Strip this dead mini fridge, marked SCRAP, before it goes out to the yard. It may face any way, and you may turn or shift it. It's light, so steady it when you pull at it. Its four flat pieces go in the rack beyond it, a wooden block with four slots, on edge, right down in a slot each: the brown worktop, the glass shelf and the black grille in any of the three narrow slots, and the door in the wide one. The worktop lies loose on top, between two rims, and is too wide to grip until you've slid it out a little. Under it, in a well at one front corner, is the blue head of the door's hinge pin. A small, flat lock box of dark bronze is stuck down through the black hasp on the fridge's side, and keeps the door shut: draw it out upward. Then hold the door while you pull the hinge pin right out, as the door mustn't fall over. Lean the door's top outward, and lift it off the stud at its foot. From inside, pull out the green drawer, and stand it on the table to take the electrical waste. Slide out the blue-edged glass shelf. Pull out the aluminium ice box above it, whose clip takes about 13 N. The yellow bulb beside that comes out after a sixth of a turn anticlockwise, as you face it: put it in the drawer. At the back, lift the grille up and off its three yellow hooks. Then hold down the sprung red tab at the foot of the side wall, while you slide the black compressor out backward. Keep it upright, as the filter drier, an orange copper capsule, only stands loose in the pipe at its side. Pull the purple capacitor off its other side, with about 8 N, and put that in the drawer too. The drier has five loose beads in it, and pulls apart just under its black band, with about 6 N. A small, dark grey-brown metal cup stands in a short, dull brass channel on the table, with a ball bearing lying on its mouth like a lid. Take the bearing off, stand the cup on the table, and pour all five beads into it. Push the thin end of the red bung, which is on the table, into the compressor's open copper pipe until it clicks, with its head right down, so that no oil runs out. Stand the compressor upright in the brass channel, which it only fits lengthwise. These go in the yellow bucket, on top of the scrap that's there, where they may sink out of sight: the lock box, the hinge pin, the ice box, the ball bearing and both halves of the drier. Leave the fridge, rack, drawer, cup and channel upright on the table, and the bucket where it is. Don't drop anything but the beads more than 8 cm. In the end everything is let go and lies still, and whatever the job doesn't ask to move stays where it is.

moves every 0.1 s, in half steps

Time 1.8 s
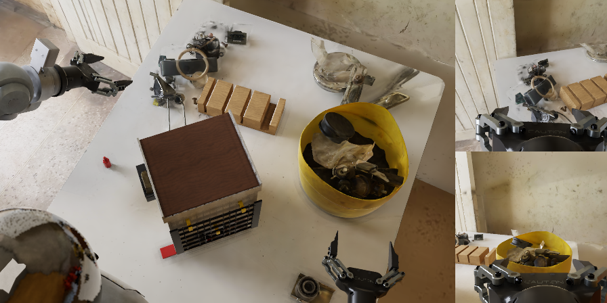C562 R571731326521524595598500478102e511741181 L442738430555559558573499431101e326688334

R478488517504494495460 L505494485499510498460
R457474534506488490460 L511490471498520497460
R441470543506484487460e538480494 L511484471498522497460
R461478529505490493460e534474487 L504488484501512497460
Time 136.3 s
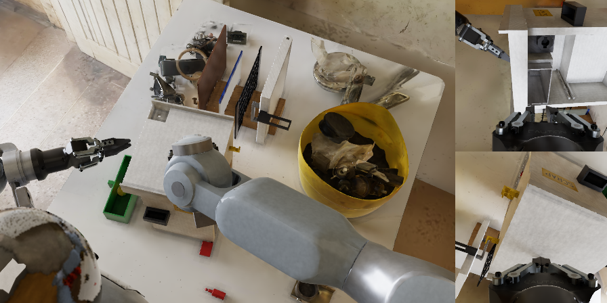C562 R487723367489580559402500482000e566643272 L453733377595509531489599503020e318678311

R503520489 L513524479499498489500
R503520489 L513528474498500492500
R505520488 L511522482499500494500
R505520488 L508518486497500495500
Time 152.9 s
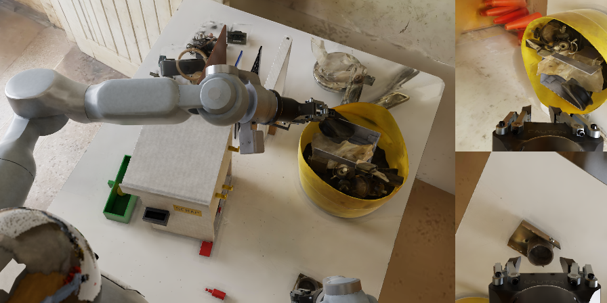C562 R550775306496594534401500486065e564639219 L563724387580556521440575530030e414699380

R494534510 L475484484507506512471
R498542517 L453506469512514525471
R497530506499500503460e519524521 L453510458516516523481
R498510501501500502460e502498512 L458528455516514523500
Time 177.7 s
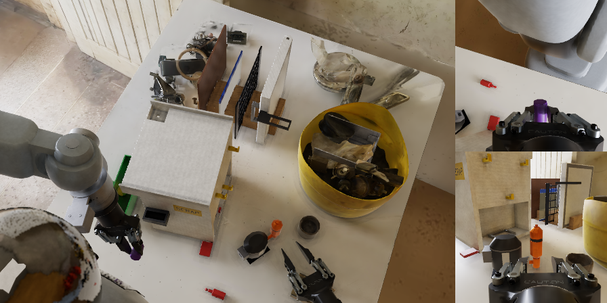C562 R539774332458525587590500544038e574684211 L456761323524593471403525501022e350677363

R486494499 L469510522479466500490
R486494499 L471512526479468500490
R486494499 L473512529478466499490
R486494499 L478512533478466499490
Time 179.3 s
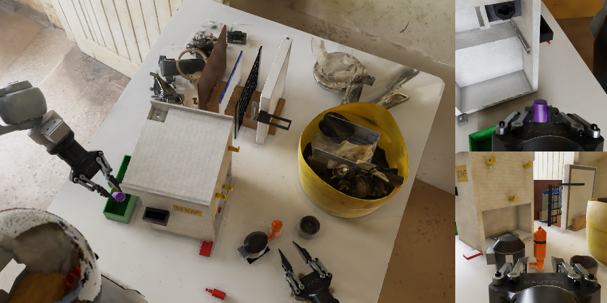C562 R538774332456524587589501545038e575684212 L443768358557572460441502419022e329684340

L498532520494490501490
L500526512
L501524502
L500522500
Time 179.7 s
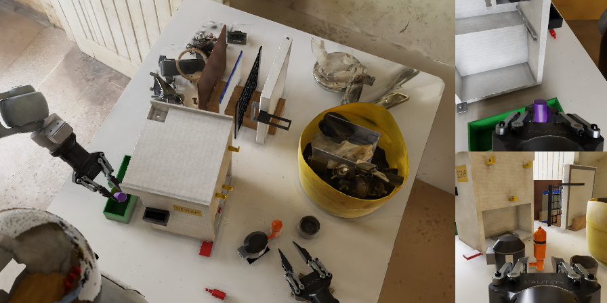C562 R538774332456524587589501545038e575684212 L443774360558571461444500417022e331684342

L501518502
L501516502
L500516500
L500516500
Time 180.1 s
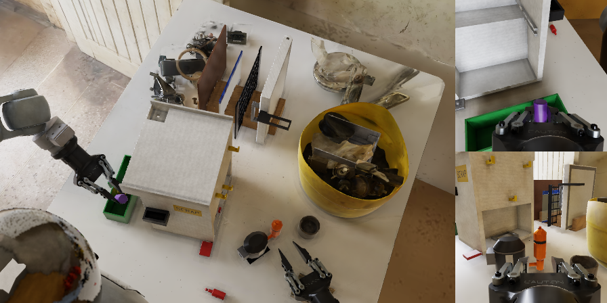C562 R537774332456524587589501545038e575684212 L443777360558571461444500417022e331685343

L501514502
L501508502500502500514e501510502
L500504500500500500512e499510498
L503498505501500497509
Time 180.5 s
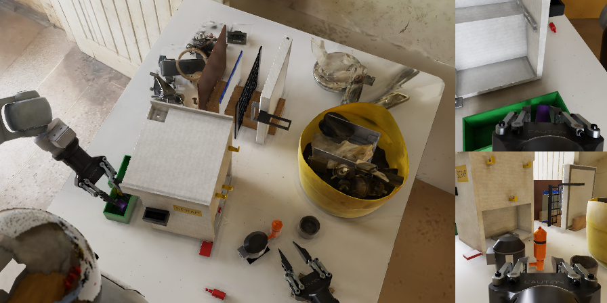C562 R537774332456524587589501545038e575684212 L443778360558571460444500417031e332686344

hold
hold
hold
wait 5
L491472505
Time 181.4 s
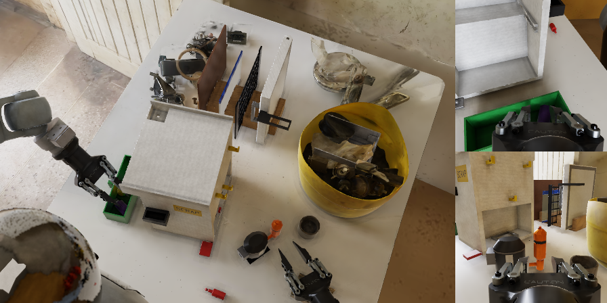C562 R537774332456524587589501545038e575684212 L442778360558571460443500418032e331686343

L481444511
L481428523
L487452514
L497452511506494499512
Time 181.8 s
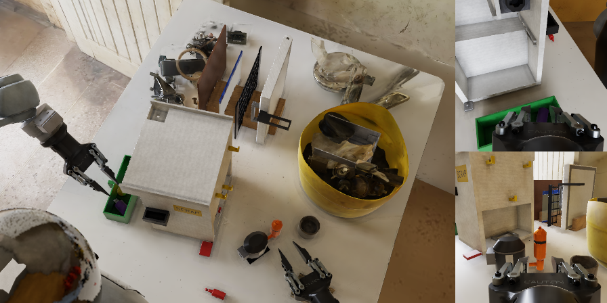C562 R537774332456524587589501545038e575684212 L439767363559571461444500417034e328685338

L501436506509490500512
L508422507511492496509
L507450500510496497500
L507452500508492498500
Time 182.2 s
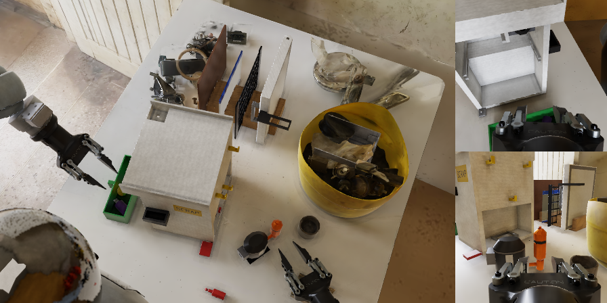C562 R537774332456524587589501545038e575684212 L440755364562572468449506414044e324685331

L511436503510488497500
L515424505513490495500
L510450501510494497500
L511450499508492498500
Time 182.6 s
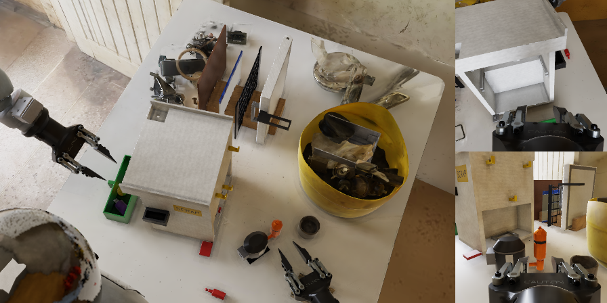C562 R537774332456524587589501545038e575684212 L442743364565573478456512411044e322685325

L515436498508488498500
L519426501510488497500e493494479
L513452499507492496500e495492487
L515452498507490496500
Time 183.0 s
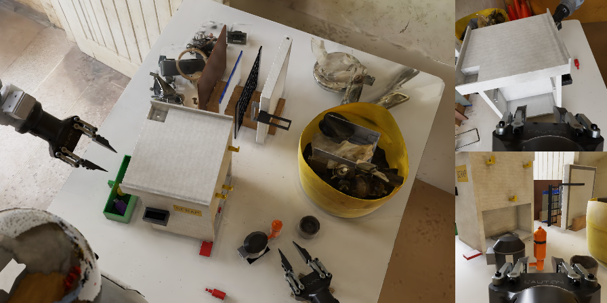C562 R537774332456524587589501545038e575684212 L445731364568572486463517409044e321685322

L520440495505486497500
L525428495510488497500
L517454497508492498500
L524456493505490497500
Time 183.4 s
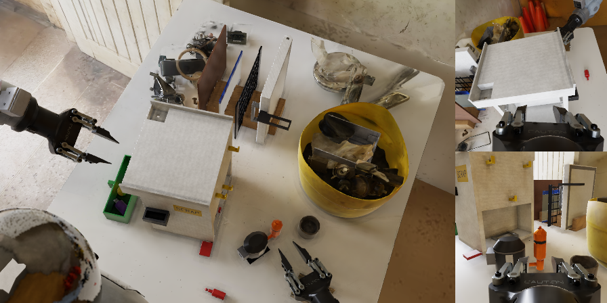C562 R537774332456524587589501545038e575684212 L449720364570571495472521406044e321686322

L533446490503486498500
L540438489508486498500
L526458492506490499500
L533466488504490500500
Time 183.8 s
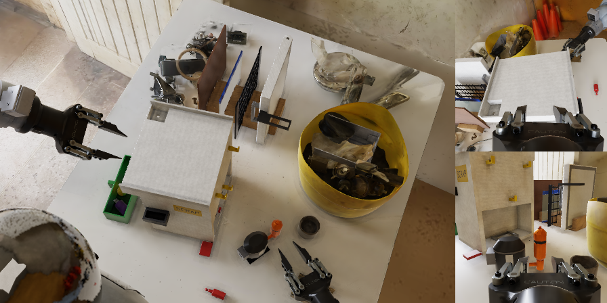C562 R537774332456524587589501545038e575684212 L456710362572570503481523405044e322680324

L546460488505484497500
L564452482506482499500e521352488
L554464481507488500500e524366489
L566476474505488501500e536378511
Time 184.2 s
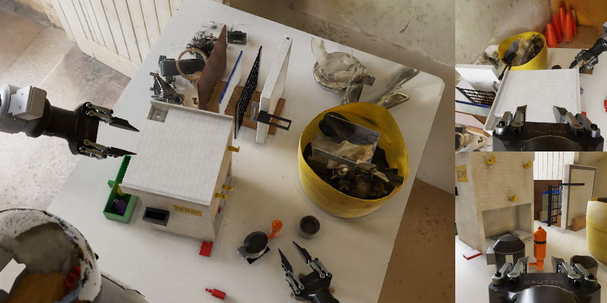C562 R537774332456524587589501545038e575684212 L465703360573568512492525404044e325660322

L569490472505488501500
L566496474503488501500
L543498482503494501500e549394481
R490504519 L542508485503496501500e561388474
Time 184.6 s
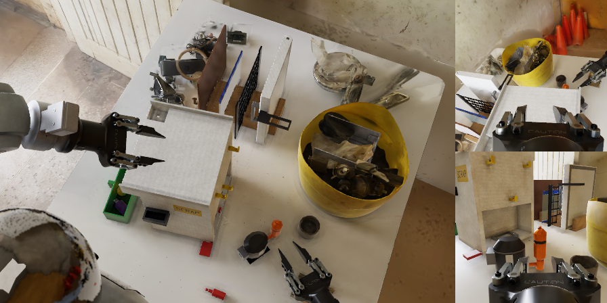C562 R537774332457524587590501544038e575684213 L477702356572567518500526403044e336639323

R481510539 L554518485501492502500
R473514545 L562524479502492503500
R483508531 L542514485
R491504524 L540520486501496502500e570444506
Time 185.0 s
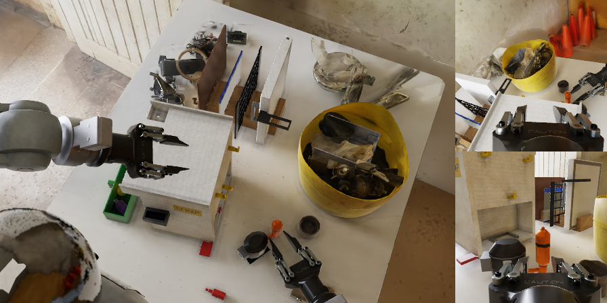C562 R533776339456524587589502545038e578686221 L488705354571567522505526404044e352622325

R493504527 L555526487498494501500e593438514
R490504531 L559534482499496503500
R494504522 L542520490
R501500511501502497462 L540522489498498501500
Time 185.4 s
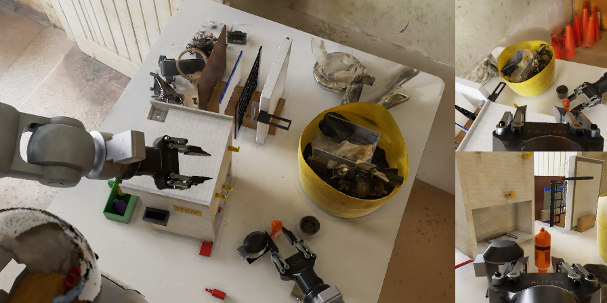C562 R531778343457524587590501544031e579687226 L499710351570567524509525403044e369612328

R503498505501500497462 L554528490498496501500
R501496502500500500475 L559536487499496503500
R502496503500500500476 L541524491
R504496502502500499476 L542526492497500502500
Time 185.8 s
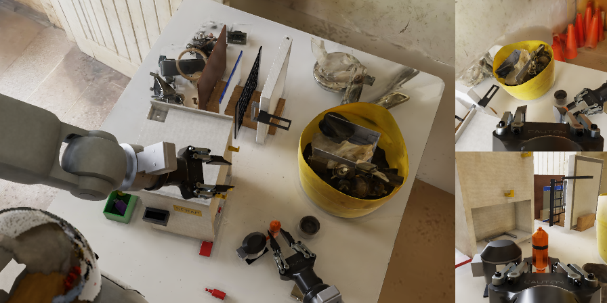C562 R531778343457525587590501544025e579687226 L509717349569568524511523403044e387608333

R504496502 L553534493494498501500
R505496504 L560538491497496502500
R505496504 L542524492
R502482503 L542526492497500502500e548524544
